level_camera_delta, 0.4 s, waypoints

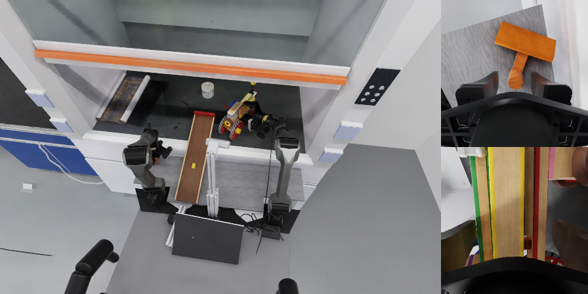R 153 993 968, -70 17 70, 13 99 -11, 86. L -353 1128 713, -12 99 0, 36 5 93, 47. Camera 1108, 1 82 58, 100 -1 0

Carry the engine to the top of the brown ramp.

R493504516509502509499 L499501503502500501501
